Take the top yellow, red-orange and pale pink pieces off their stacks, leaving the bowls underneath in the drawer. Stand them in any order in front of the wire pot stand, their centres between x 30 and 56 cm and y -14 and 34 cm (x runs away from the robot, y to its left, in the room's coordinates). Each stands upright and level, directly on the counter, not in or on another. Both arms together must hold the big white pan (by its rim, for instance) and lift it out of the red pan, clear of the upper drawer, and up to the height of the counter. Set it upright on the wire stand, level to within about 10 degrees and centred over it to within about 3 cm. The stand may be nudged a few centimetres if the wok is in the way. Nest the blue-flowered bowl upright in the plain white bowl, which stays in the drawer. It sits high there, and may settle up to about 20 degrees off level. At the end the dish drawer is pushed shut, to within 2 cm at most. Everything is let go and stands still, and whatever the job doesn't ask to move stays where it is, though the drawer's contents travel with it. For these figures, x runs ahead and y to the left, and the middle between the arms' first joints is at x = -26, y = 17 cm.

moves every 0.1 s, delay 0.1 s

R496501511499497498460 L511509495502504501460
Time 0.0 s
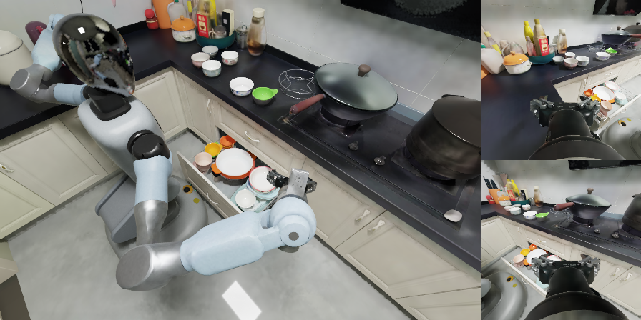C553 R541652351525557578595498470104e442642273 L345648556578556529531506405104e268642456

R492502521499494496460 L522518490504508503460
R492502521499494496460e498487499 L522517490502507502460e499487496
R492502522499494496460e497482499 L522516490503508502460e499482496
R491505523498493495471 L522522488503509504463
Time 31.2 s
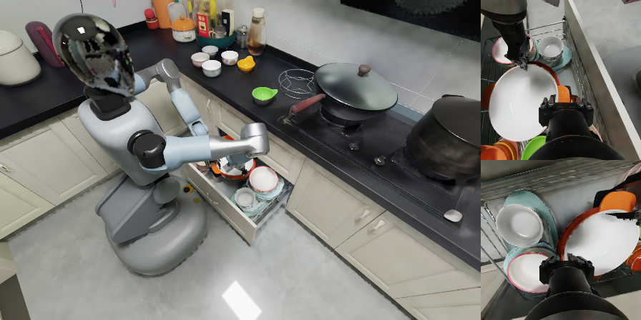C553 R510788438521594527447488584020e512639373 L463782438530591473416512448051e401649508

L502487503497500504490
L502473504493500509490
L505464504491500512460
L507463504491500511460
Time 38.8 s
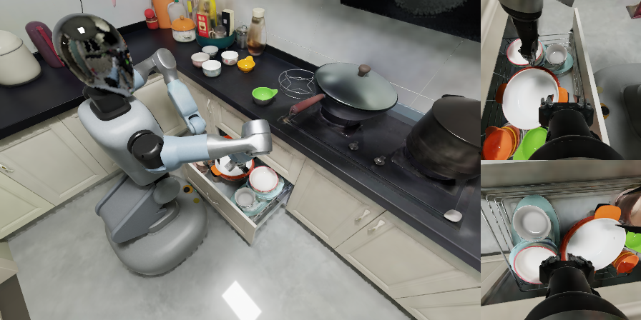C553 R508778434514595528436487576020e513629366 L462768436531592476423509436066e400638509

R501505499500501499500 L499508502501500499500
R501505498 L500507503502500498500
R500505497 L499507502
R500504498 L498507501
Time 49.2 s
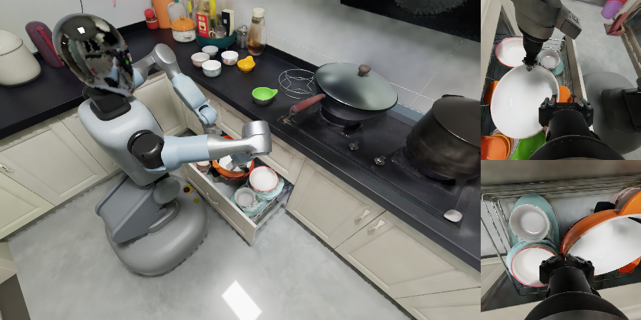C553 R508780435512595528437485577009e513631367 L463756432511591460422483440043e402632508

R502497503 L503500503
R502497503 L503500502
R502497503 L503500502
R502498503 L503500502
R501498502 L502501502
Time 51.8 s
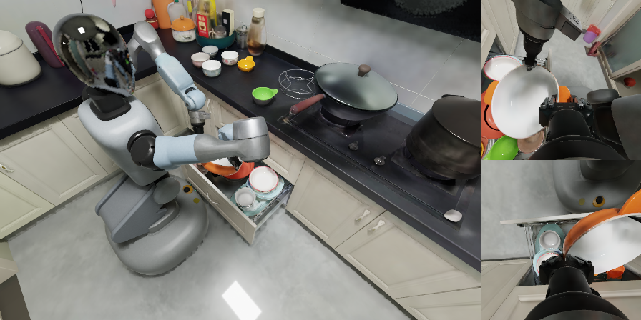C553 R494740415508599510436498577009e505605342 L449714415510582444425469441043e386606509

R483447508 L485448507
R484447509 L486448507e464456485
R484448509e488487481 L486448507501499500490e464454480
R485448510e488489482 L487449507
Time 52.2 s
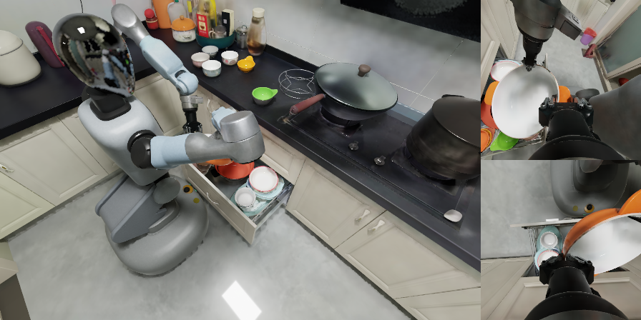C553 R487719417507599509435498576009e499596336 L443693417509583445425469441043e372589505

R485448510 L487449507
R486447510502499500492 L488449508e461470479
R486447511503499500492 L488449510502500499490e461469474
R488447515505501498492 L489452514504501498490
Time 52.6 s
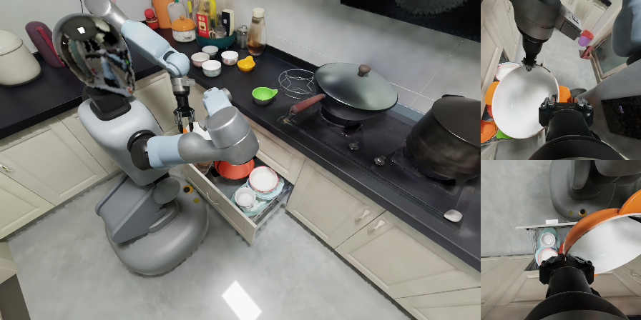C553 R480699419506599510435496576009e493590331 L437673419508583445425469441043e356578498

R490447517505503497492 L490453517504502496490
R491448520506505495492e484482497 L490456521505503495490e461485478
R491449523508506494492e484482498 L490458524506505494490e463485475
R492451526510507494492 L491462529508506493490
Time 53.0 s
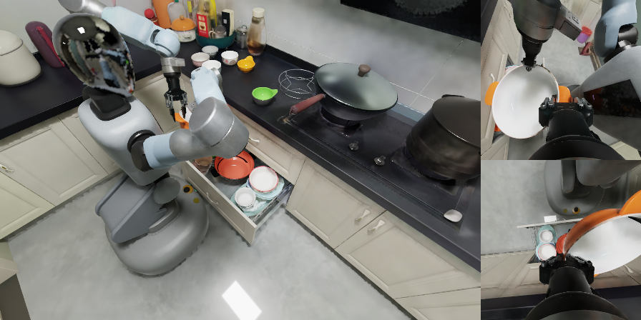C553 R476679426513598516440495580009e486582330 L431656427509587451420478444043e342572490

R493451528511508493492 L492464532508507491490
R494454530512509491492 L493468536509508490490e468497483
R495457532512510491492 L494472539509508490490e470495479
R498464531511508492492 L498477538508507491490
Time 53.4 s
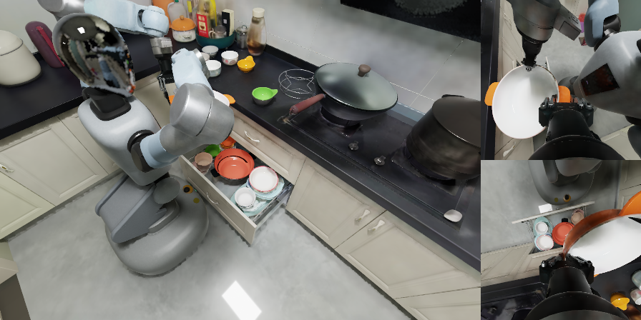C553 R474663436528592527450490586009e477573333 L426644441515591462411495454043e330570485

R501470531510507493492e476478514 L502482536507506492490
R502475528508507494492e478480514 L504485532506505494490e491500494
R507480528507506495492 L509489532504505495490e498497495
R510484530507505496492 L513492534504504495490
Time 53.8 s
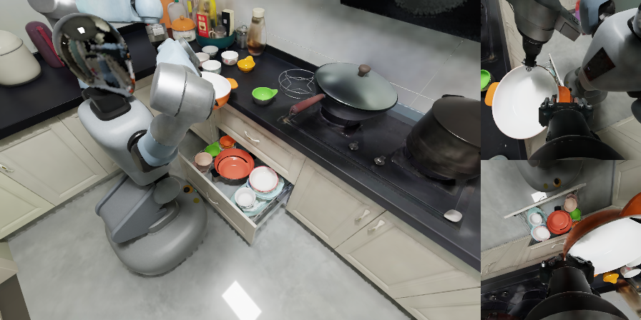C553 R476654446540586532457486589009e470565339 L427639454520593469407508464043e326570482

R512486532506506497492 L514493536503504495490
R508490522504504498492 L510495523502502497490
R512494521503503499492 L514499521500501498490
R516497525503503499492 L519502526501502498490
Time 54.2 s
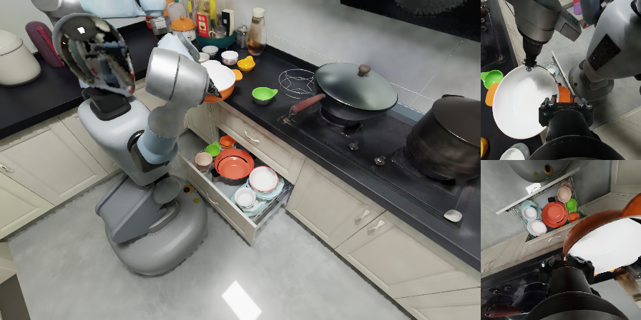C553 R480651454545583534462484591009e467562347 L432638465522594472406513470043e329570484

R520498530503504499492 L523503532501502497490
R513497521503503499492 L515501521
R514499520502502500492 L517503519499500499490e517496502
R519502523502502500492 L522506524499501499490e524496503
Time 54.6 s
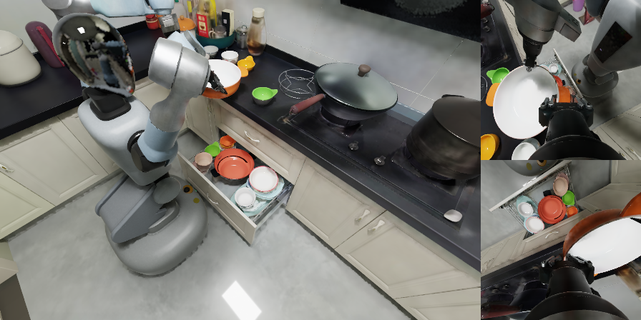C553 R486652462548581533465483592009e468561355 L438640474523593473405515474043e336570487

R523503528502503500492 L526508529499501499490
R514500519 L516504519
R515499519e511507516 L517504519500500499490
R519501524502502500492e513509520 L521506524500501499490
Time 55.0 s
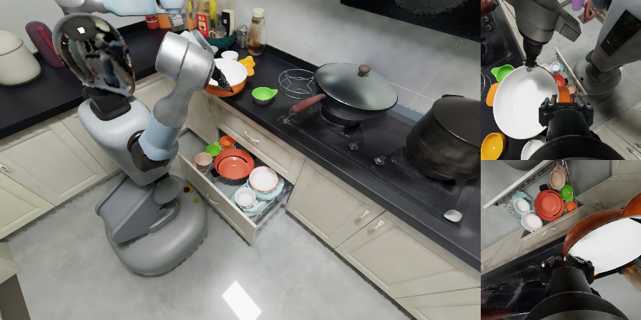C553 R493654469549581533467482593009e470563363 L445642482523593472404516476043e344570489

R523503527501503500492 L525508528499501499490
R514500518 L516505518e520500502
R514502517502503500492 L516506518500501500490e521500501
R517505521502504500492 L519510524500502500490
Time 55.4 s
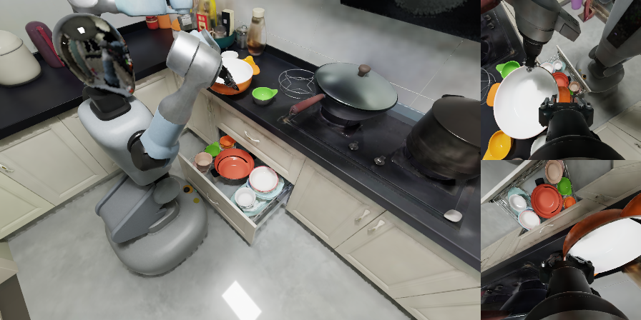C553 R500657476550581531470482594009e474566370 L452645491522593471404517480043e353571491

R518507523501504500492e513513524 L521512526499502500490
R513503517e513513517 L515508518
R505507511500503501492 L509510512499502500490
R501510506500504501492 L505513510498503501490
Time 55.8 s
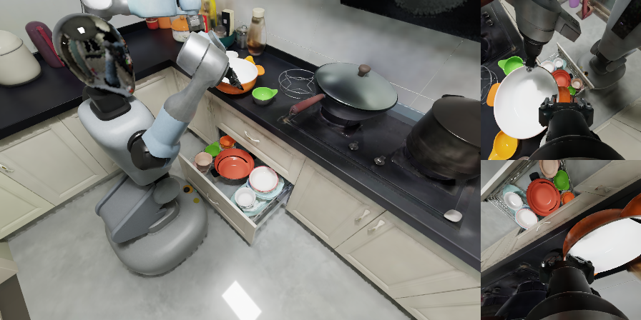C553 R505661482551581528475483595009e477569377 L458649498521593470403517484043e362574494

R500511505500504501492 L504514508498503501490e516503501
R501507504500503501492e509510509 L504511506498502501490e514500498
R501505504500503501492e511511508 L503509505
R500504505 L502507505499500501490
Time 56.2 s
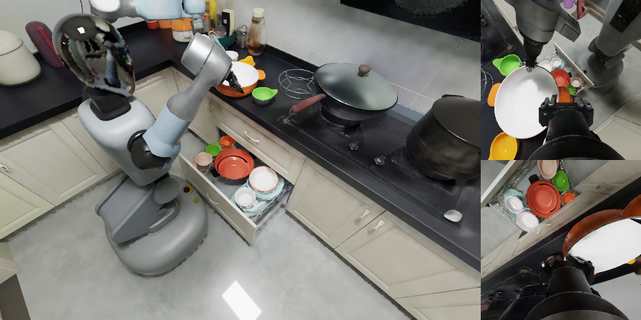C553 R505666482551582525479484597009e479572381 L459653501518593467402514488043e366575494

R500502504501502501492 L502506504499501500490
R500501504 L502506503
R500502503500502500492 L501507502499500501490e509499497
R499504503 L501507502499501501490e511498496
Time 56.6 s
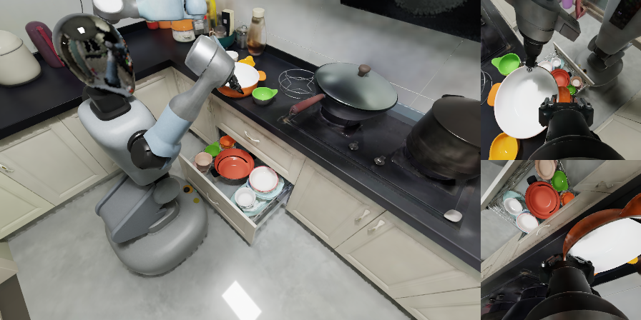C553 R505667483552582524482483597009e480573383 L460655503518593467402515489043e368576495

R499505502499501501492e506508505 L501508502
R499503502e508508503 L500506500
R498503501 L500505499
R498503501 L499504498
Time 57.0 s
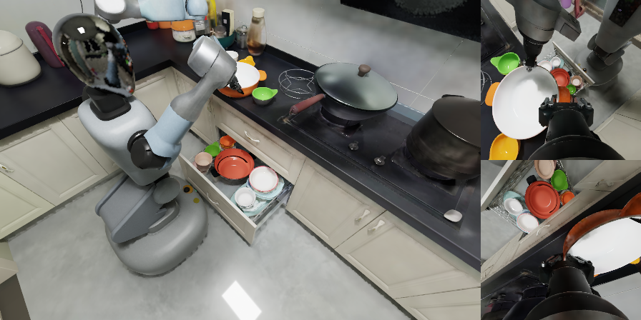C553 R505668483552582523483484597009e481575384 L460656504517593467402515491043e370576494

R498503501 L499504498
R498503500 L499504497
R498503500 L499504497
R498503500 L499504497
R498503500 L499504497
R498503500 L499504497
R498503500 L499504497
R498503500 L499504497
R498503500 L499504497
R498503500 L499504497
R498503500 L499504497
R498503500500500501519 L499504497498500502522
R498502500500500501519 L499504498498500502522
R497503499504503499516 L500504499501498494520
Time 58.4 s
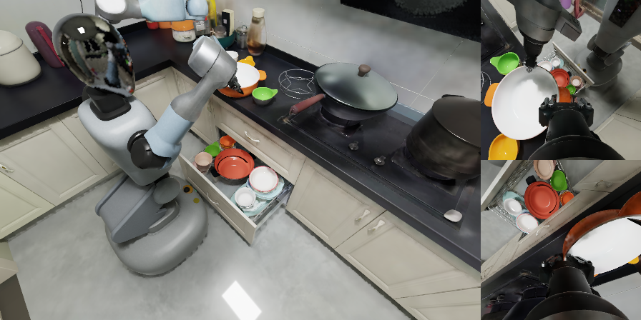C553 R504668484551582525482483597022e481575384 L461656503516592465401514491058e367575494

R500505495508507496500 L499502503505495486507
R500505493504505497500 L493502502505495484500e451487492
R501504493 L493503499505496485500
R504502496 L493505500505496485500
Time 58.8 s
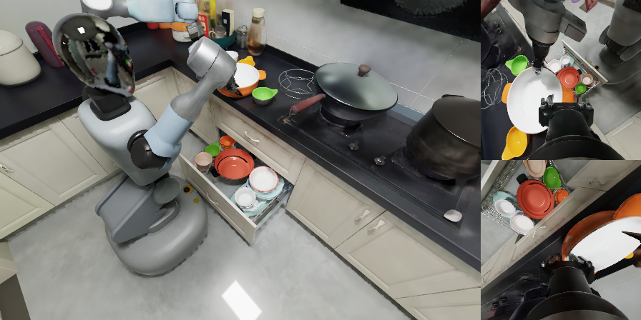C553 R503668484555578528485476596026e481575383 L463656504540588474408538488064e354573493

R504503496e505504500 L493505499504496484500
R504502496e505505500 L493505499504495485500
R504503496 L494505499504495485500
R505502496 L495505499505496484500e455520506
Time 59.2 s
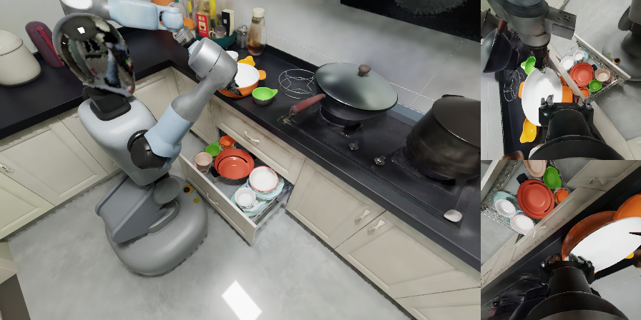C553 R503669484556578528485476596026e482575384 L463656505562576483422561487064e337575492

R505502495 L494507500504496484500e455525509
R505502495 L495506497504496484500
R504502496 L495506498504496484500
R504502496 L495506498504496484500
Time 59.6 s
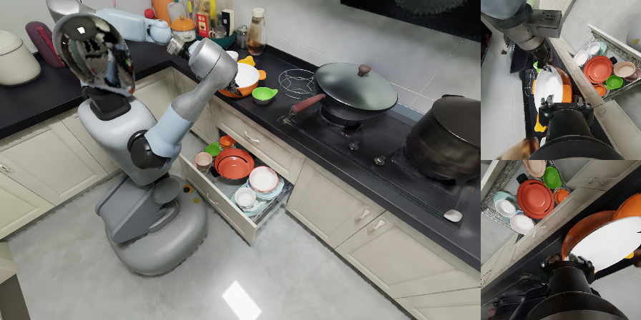C553 R503669484556578528486476596026e482575383 L463656506581558492441580489064e321584495

R504502496 L496507499504496484500
R504502496 L497507498504496484500
R504502496 L496507499504496485500e475540512
R504502497 L496507499504496484500e478542512
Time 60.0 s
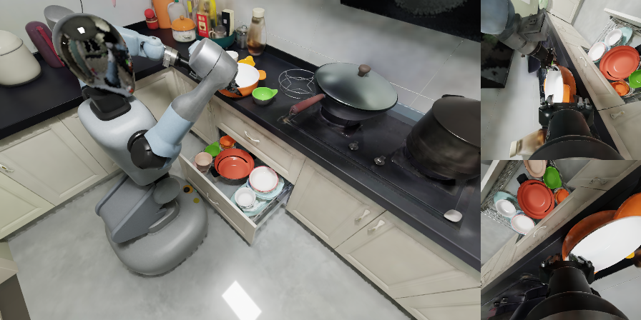C553 R503669484556579527486476596026e482575384 L463656507593537501463593494064e311596498

R503502497 L498507499503496484500
R502501498 L497510498503496485500
L497508499503496484500
L497510500503496484500
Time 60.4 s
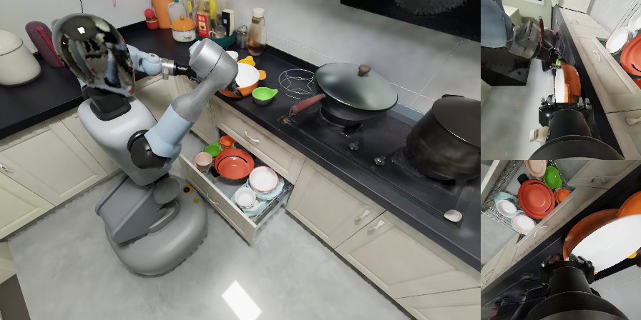C553 R504669483556579527487477596026e482576383 L463656507599510507490599500064e307609503

L498511501503495485500
L498510500501497492500
L499510498e501508504
L499504500
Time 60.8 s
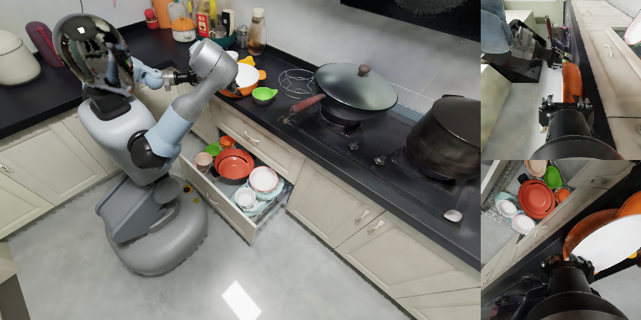C553 R504669483556579526487477596026e482576383 L463657507599496511504600502064e309614507

L499504501
L498504502
L498504502
L499504502
L499504501
L499504501
L499503502
L499503502
L499503502
L499503502
L499503502500499501460
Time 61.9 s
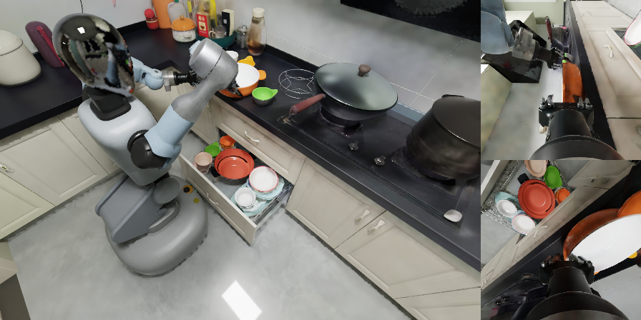C553 R504669483556579526487477596026e482576383 L463658507599496511504600502064e309615507

L499503501500499501460
L499502500500500501460
L499502500500500500465
L499501500500500500477
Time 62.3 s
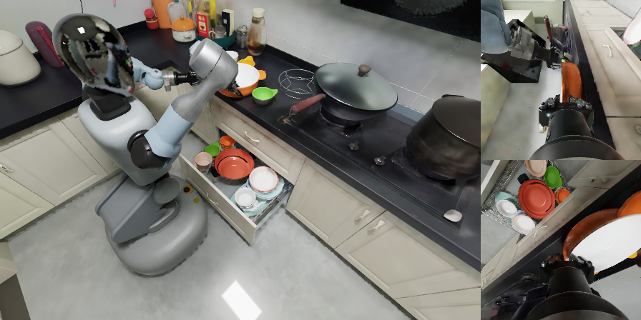C553 R504669483556579526487477596026e482576383 L463658507599496511503600502010e309615507

L499502501500499500491
L499502501500499500494
L499502501500500500494
L499502501500500501494
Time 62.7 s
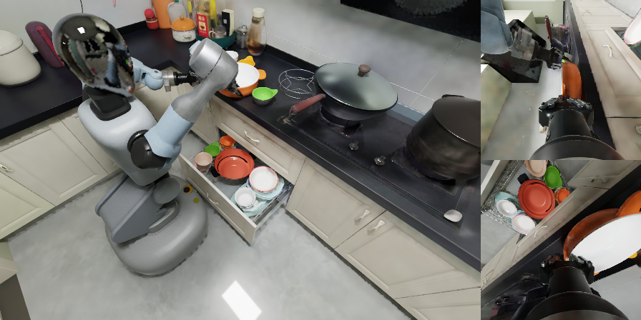C553 R504669483556579526487477596026e482576383 L463658507599496511503600502007e309615507

L499502501
hold
L499502501
L499502501
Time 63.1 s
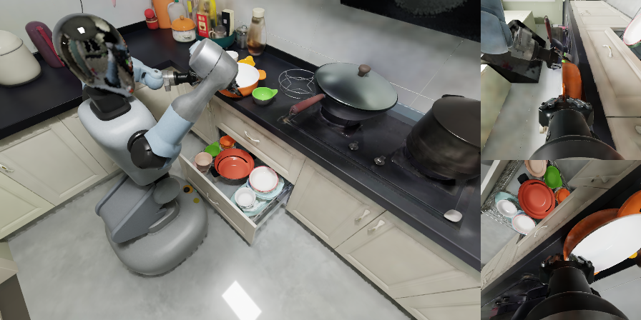C553 R504669483556579526487477596026e482576383 L463658507599497511503600502007e308615507

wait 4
R500500500500500500474
R500500500500500500474
R500500500500500500484
R500500500500500500491 L500502503
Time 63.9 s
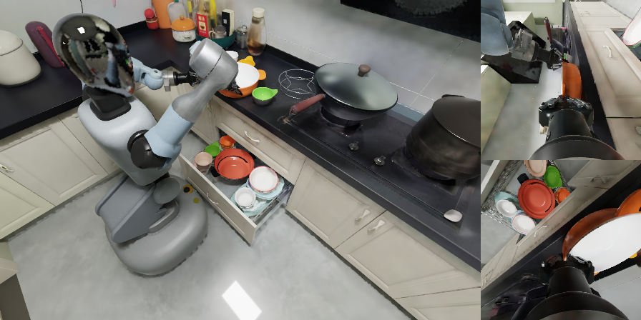C553 R504669483556579527487477596011e482575383 L463658506599497510503600503007e308615506

R500500500500500500491 L500502503
R500500500500500500491 L500501503
L500501503
L500501503
R503485503501500499491 L503486506500499499494
R506469506502500499491 L506471508502500499494
R510452510504501498490 L510452512504500497494
R513442514506501497490 L513443515505500496494
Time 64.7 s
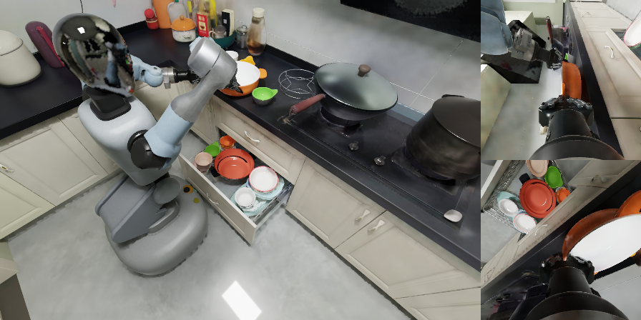C553 R506661484556578526487477596011e481574382 L465651507599497510503600503007e309613506

R524447514506502497490 L524447515505500496494e515483503
R534453513506502497490 L534454515505501496494e530476509
R538470509504502498490 L538471512504501497494
R537483507503502499490 L538484510502501498494
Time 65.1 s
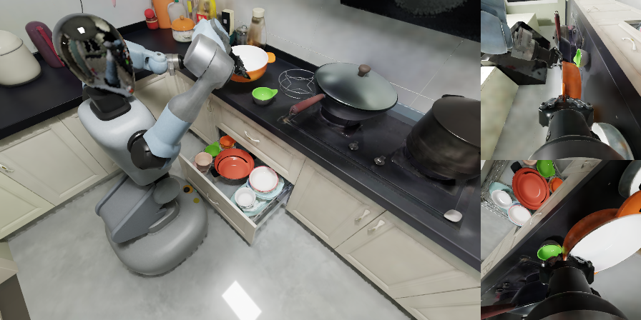C553 R517646488559575529488473595011e480573379 L477635511599493508506600507007e317606507

R535491506 L537492508
R535492505502502500490 L537493508501501499494
R536492505 L537493508501502498494
R536493506502502499490 L537494509e537499509
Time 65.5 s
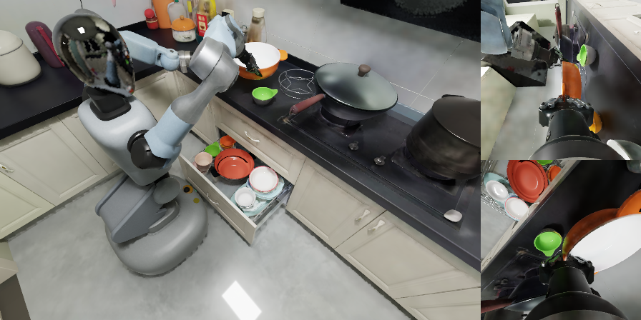C553 R531645488560575528490473596011e483575380 L491634513600493505506600507007e334599511

R536493506502502499490 L537494508501501499494e536501508
R537492505502502499490 L538494508
R537492505502502499490 L538494507501501498494
R536492505 L538494507500502498494
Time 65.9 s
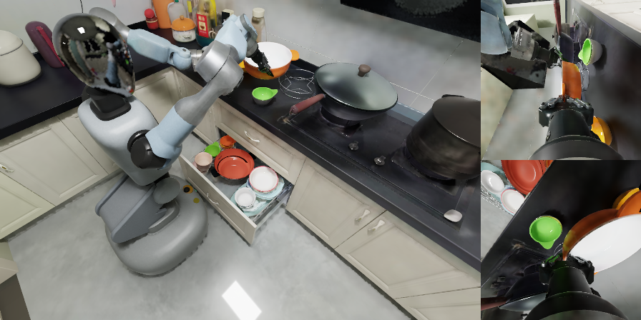C553 R545645489561575526493473596011e486579382 L506635515600493504507599508007e349599513

R536492505502502499490 L537494508
R537492506 L537493508501501499494
R537493505502502499490 L537494507
R537493504 L538495507500501498494e533512502
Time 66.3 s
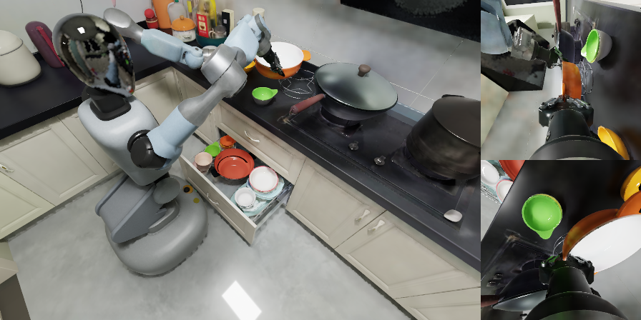C553 R559646489561575525495472596011e489583385 L521635516600493501506599508007e363600513

R537493504501502499490 L538495506e532514502
R536498501 L536500503500501498494
R535502497e511517503 L535504499
R533506495502502499490e513517501 L534507496
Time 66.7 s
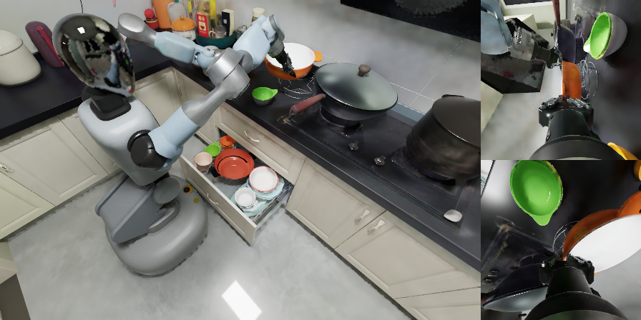C553 R573648488562575524496473596011e492588388 L535637516600493499507599507007e377604512

R531509493 L531511493
R528510492 L527512492
R524510491 L524512491
R517506495 L517507494
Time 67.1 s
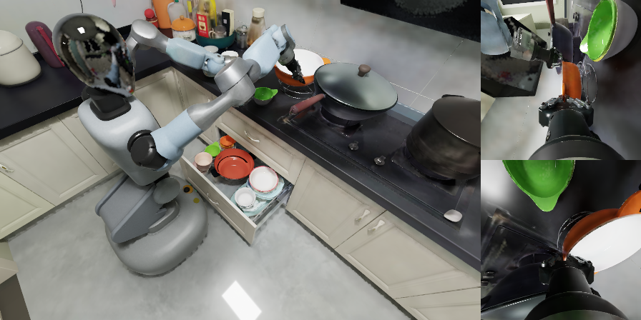C553 R584655484562575523498473596011e496594388 L546644511600493499507599507007e387609510

R510505498500499501490 L510507498499500500494
R506506500499499502490 L506508500498499501494e503512503
R505505500 L504508500497499501494e501512504
R504502501500500500490 L502506500
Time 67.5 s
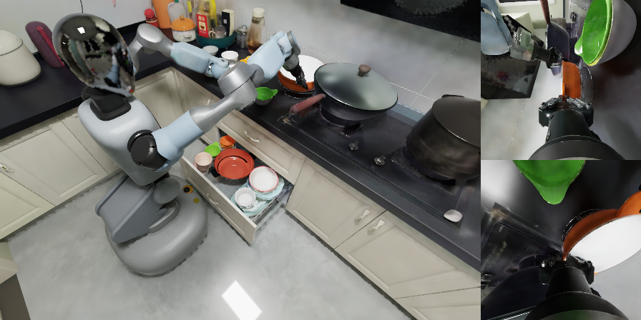C553 R587661482560577522498475597011e498597388 L549649510600495499505600505007e391613510

R503500502500499500490 L502503501498499500494
R504499502500499500490 L502502501
R504498501 L502500501
R503497501500500500490 L502500501499499499494
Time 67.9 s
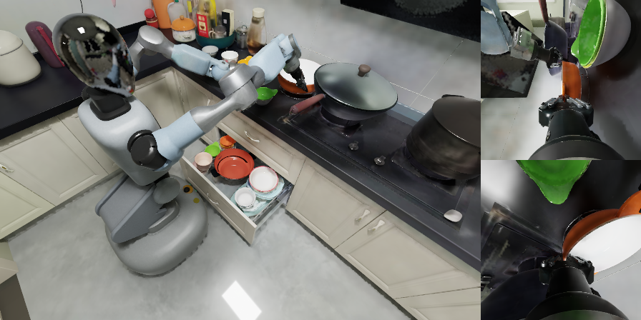C553 R587663482559578521497476597011e498598389 L549652509600496500504600504007e392614510

R503498501 L502501501
R503500501 L502502500499500500494
R502501500500500501490 L502503500499500501494
L501503501e499507503
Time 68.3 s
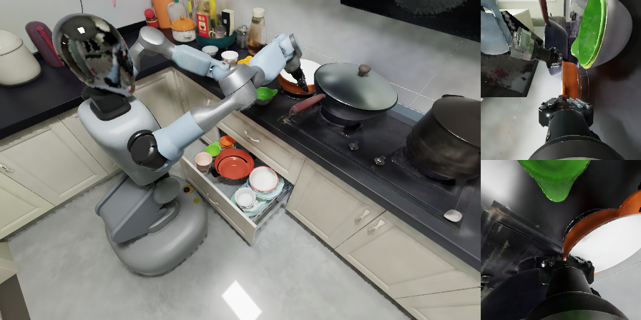C553 R588663482558578521497477597011e498599389 L550652509600496501504600503007e392615510

L500503501e498507503
L500503501
L500503501
L499503501
